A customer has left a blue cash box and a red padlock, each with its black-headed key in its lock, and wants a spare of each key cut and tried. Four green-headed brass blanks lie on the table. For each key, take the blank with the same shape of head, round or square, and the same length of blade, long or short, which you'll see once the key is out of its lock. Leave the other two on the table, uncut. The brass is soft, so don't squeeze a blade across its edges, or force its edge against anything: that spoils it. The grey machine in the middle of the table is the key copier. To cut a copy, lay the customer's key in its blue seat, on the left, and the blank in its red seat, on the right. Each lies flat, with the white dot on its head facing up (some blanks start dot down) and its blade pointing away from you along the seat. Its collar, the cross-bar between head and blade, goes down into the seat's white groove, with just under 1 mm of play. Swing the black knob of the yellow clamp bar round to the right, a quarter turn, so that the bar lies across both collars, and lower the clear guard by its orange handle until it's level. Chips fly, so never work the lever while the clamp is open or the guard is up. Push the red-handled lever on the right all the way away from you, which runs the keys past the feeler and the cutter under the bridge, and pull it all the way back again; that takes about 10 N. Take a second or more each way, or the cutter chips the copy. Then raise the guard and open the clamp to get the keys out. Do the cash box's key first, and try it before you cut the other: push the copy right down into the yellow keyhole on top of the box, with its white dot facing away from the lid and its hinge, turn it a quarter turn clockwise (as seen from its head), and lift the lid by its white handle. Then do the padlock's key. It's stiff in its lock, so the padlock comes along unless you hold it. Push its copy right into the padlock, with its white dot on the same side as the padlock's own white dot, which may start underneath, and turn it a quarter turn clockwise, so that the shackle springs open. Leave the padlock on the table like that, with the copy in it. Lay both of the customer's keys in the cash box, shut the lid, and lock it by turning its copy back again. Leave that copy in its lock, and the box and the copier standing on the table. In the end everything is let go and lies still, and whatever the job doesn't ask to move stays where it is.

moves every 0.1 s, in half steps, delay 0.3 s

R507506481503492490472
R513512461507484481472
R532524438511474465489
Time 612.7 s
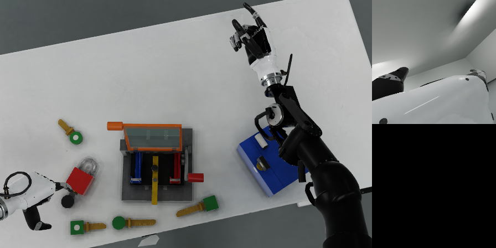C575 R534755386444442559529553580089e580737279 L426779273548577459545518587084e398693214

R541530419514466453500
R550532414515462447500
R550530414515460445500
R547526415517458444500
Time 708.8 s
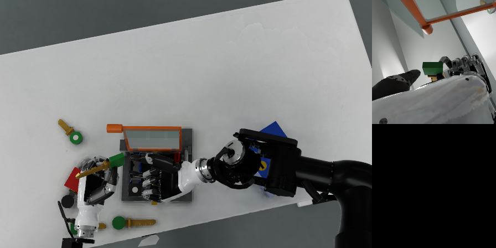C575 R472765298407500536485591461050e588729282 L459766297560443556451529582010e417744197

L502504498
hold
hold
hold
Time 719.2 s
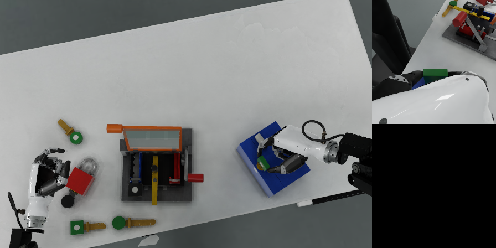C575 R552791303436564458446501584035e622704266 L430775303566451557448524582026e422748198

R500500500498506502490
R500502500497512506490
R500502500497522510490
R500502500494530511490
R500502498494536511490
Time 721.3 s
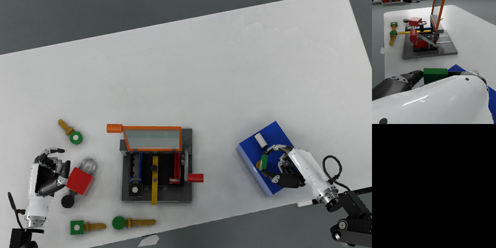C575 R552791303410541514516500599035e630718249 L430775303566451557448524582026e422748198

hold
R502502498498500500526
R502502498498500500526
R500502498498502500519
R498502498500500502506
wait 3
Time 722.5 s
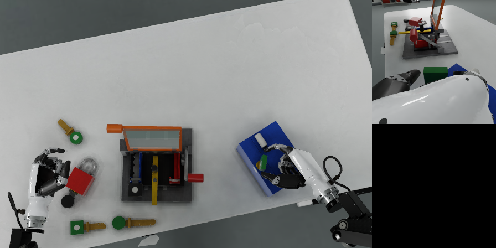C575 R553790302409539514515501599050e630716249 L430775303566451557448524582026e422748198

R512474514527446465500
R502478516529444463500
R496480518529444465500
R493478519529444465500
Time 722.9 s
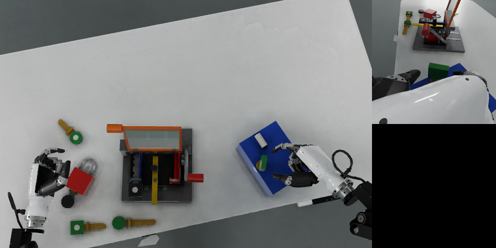C575 R558786301414551498493491599050e632709248 L430775303566451557448524582026e422748198

R491478519529444465500
R489476519528442467500
R486476516528442467500
R484476518529442465500
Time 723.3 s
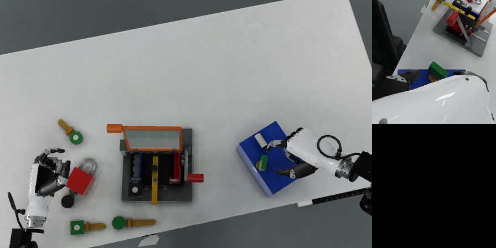C575 R557784303436574477449481584050e631704251 L430775303566451557448524582026e422748198

R482476516528442467500
R482476516528442467500e479506538
R483496510524450471500
R481516504519458476500
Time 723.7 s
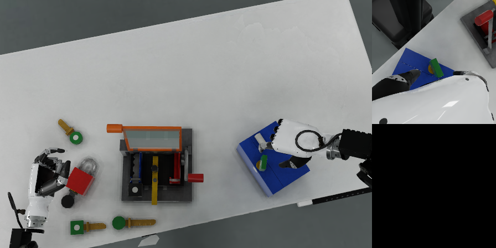C575 R555781304470591473415486550050e628703257 L430775303566451557448524582026e422748198

R489534494509476489500
R491540493502492498500
R501530494
R501510496e495494505
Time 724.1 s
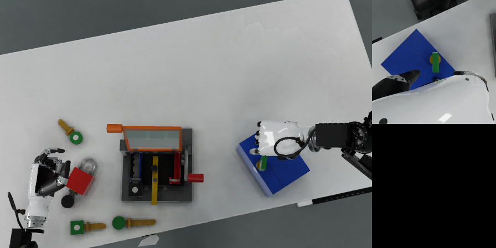C575 R552782306496599484401499517050e624704263 L430775303566451557448524582026e422748198

Re498490504
hold
hold
hold
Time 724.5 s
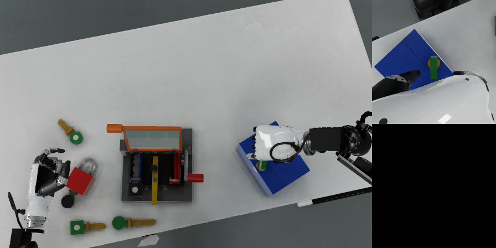C575 R552786305497598483401499516050e623706265 L430775303566451557448524582026e422748198

hold
hold
hold
hold
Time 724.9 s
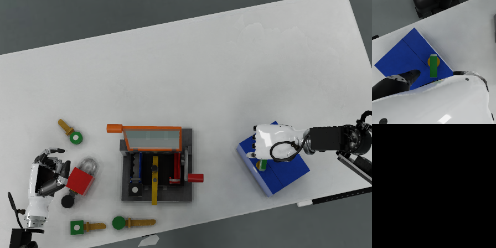C575 R552786305497599483401499516050e623705265 L430775303566451557448524582026e422748198

hold
R499510496498500500482
R497520492498502500482
R497526490500502500492
R497526492
R499520494
R499516496e493496509
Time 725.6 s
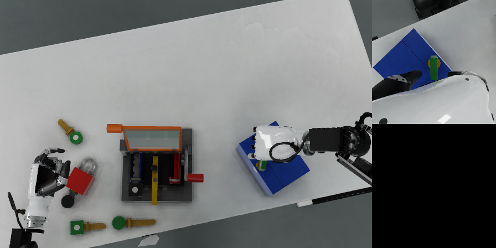C575 R552788304496598483402499517038e623706265 L430775303566451557448524582026e422748198

R500510498e493492509
hold
R498498504
hold
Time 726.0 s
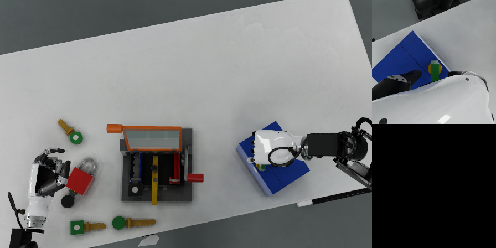C575 R552792303497598482402500517038e622706266 L430775303566451557448524582026e422748198

hold
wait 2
R498500500500500500465
R500500500500500500465
R500500498498500500493
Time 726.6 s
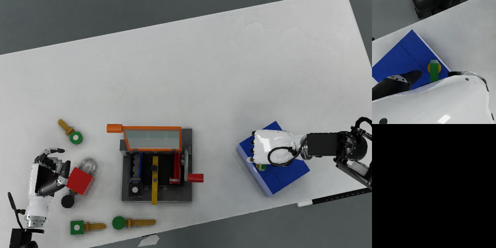C575 R551792303497598483401500517038e622706266 L430775303566451557448524582026e422748198

R500500498498500500494
R500500498500498500494
hold
hold
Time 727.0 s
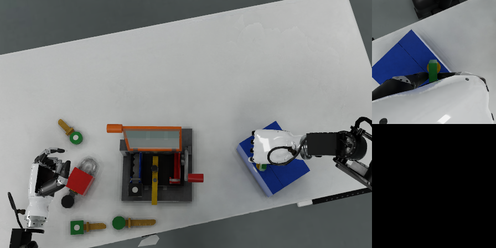C575 R551792303496598483402499517011e622706266 L430775303566451557448524582026e422748198

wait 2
R500500500496508499494
R502500500494514501494
R502500498490524503494
R502502498487532504494
R502502498485536506493
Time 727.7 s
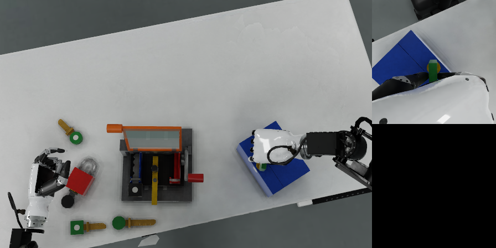C575 R551792304495598481402499522011e622706266 L430775303566451557448524582026e422748198

R502502496483538506493
R504502497483538508493
R504502497485536508493
R504502497485538510493
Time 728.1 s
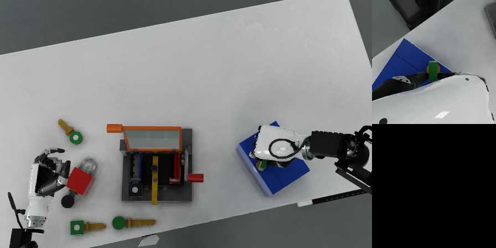C575 R551792304487596474410499543011e623706264 L430775303566451557448524582026e422748198

R504502497485538510493
R504502497487538510493
R504502497488538513493
R504502497490532513493
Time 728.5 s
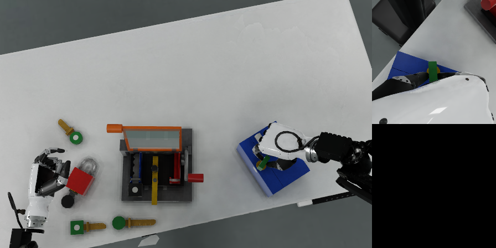C575 R551792304472591469425499566011e625706261 L430775303566451557448524582026e422748198

R504502497491528511493
R504502497493522507493
R502502496496516503493
R502502496498508502493
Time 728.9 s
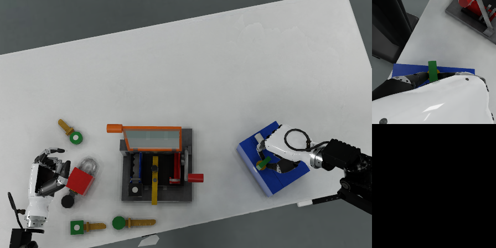C575 R552792304456585471444499583011e627706258 L430775303566451557448524582026e422748198

R502502496
R502502496
R502502496
R502502496
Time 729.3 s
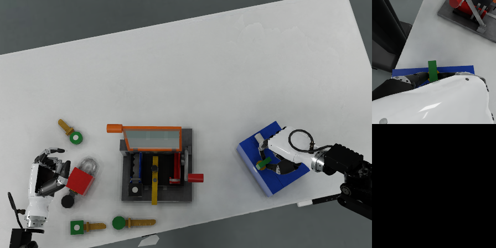C575 R552792304451583474452499588011e628707257 L430775303566451557448524582026e422748198

R502502496
R502502496
R502502496
R502502496498510500493
R502502496498520500493
R502502496498514500493
R502502496
R504502497
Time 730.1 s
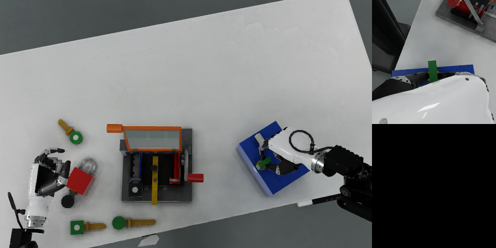C575 R552792304449583476456499590011e628707257 L430775303566451557448524582026e422748198

R504502497
R502502496
R502502496
R502502496
R502502496
R502502496500500500529
R504502497500500500529
R502502498498500498517
R500500502500500500505
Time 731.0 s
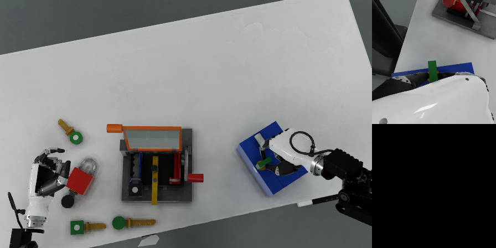C575 R552792303448583478460499591013e628707256 L430775303566451557448524582026e422748198

R498498502
hold
hold
R509486507
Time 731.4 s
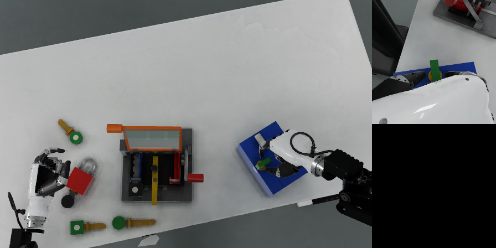C575 R552792303448583477459500591029e629706256 L430775303566451557448524582026e422748198

R517470510
R523446525502496498500
R524432535505492495500
R523462574507486491500
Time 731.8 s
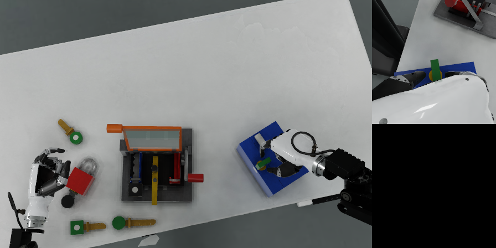C575 R553790303448582477459500591029e629705255 L430775303566451557448524582026e422748198

R518502597507482489500
R497530572507486493500
R477542537504492497500
R475544505
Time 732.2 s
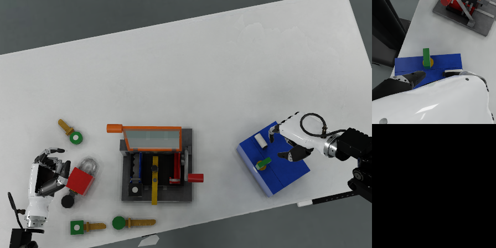C575 R558783313455586475452500588029e629702256 L430775303566451557448524582026e422748198

R479536493
R491520493
R497508496
hold
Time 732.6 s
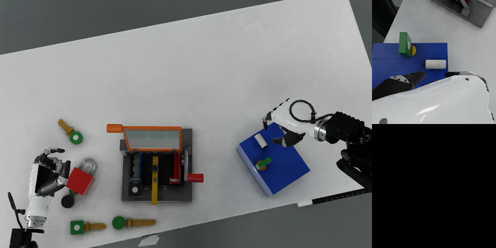C575 R555790320459588475448499585029e624708263 L430775303566451557448524582026e422748198

hold
R500500500500500500526
R500500500500500500526
R500500500500500500514
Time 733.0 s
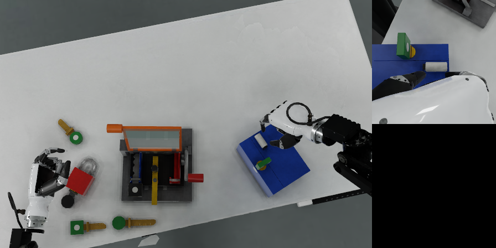C575 R555792320459587475448500585029e624709263 L430775303566451557448524582026e422748198

R500500500500500500505
hold
hold
hold
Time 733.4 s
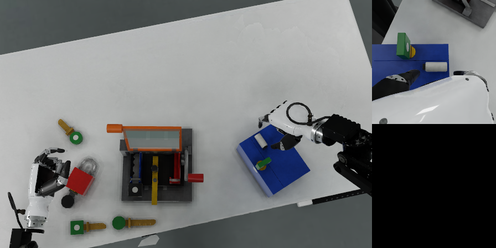C575 R555792320459587475448500585052e624709263 L430775303566451557448524582026e422748198

R497510496
R491520493
R489524489
R489522491
R493518493
R493516493
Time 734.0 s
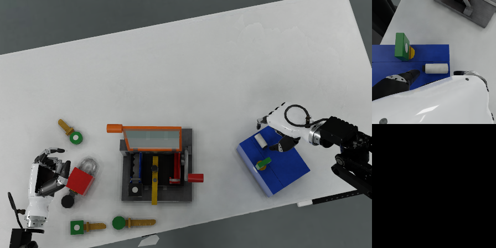C575 R554794319459588475448499585052e623711264 L430775303566451557448524582027e422748198

R496508498
hold
hold
hold
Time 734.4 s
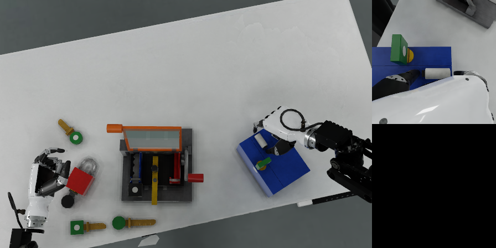C575 R552797317458587475447499585052e622712264 L430775303566451557448524582027e422748198

R502500500500500500460
R500500500500500500460
R500502498498500500463
R500500498498500500463
